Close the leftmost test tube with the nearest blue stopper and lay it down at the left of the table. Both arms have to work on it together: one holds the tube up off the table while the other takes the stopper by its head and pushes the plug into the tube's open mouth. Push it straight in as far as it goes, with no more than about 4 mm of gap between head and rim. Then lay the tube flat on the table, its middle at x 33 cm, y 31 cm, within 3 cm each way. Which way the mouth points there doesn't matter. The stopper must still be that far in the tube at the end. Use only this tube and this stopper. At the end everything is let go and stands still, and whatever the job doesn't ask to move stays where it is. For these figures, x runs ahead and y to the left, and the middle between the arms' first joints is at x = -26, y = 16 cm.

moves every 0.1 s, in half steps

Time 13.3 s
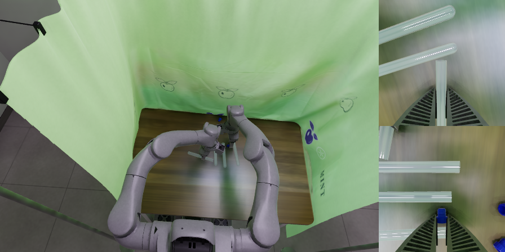C558 R562829417503600492500508600016e579717345 L523833398496600505465503407017e474699351

R482458481497514517490 L497450514521492497490
R473448474495522527490 L495436524534494496490
R477454469495526530490 L491438528540500496490
R476462465493526531490 L489448529538504497490
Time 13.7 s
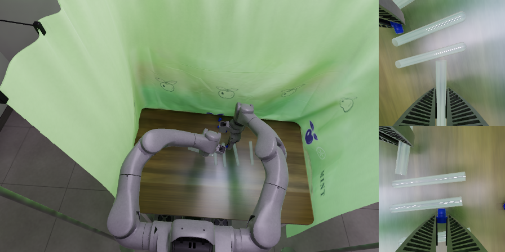C558 R557820411484598488512514598016e588711343 L524822403500596527466526409017e466692352

R473470465492526529490 L489460527537508498490
R473476468492526529490 L492464527535512500490
R467480468489526529490 L494472522534514504490
R470484471488522528490 L496474523531514504490e504496499
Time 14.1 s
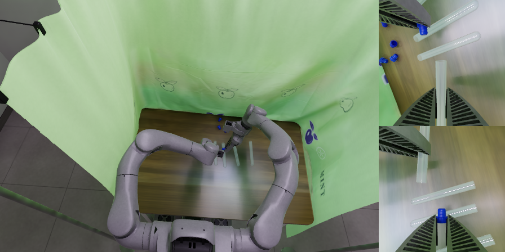C558 R551815405463592486525524594016e597711338 L523815408502587550459546421017e461692354

R480492478492514518490 L501484516521510502490e510488493
R481496485494512514490 L501482516517510503490
R472492488492512515490 L505484517515512505490
R476492486492510515490 L502486514514510506490
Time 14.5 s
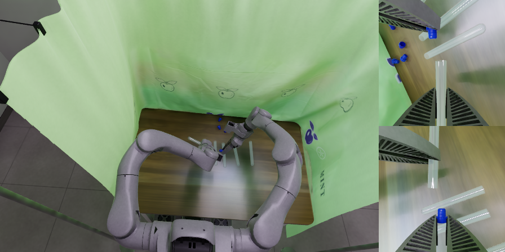C558 R548814402452586485529532590016e600713336 L523812411504581559452553430017e463691353

R483494491494508511490 L504484516513510505490e523476487
R486494494495508510490 L502488511511508503490e526470484
R485494498496506507490 L510484510507506502490
R487496498497504506490 L510488507504506502490
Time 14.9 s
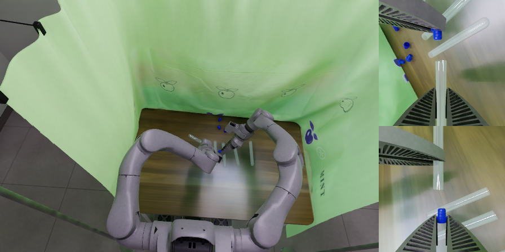C558 R546813401447583484531536588016e601714335 L523811413505577563448556436017e467687350

R484494501497504506490 L505492506503506503490
R484494501497504506490 L505494506503506503490e528470480
R487494501497504506490 L505494506503506503490e532466476
R489496500 L512484510506504500490
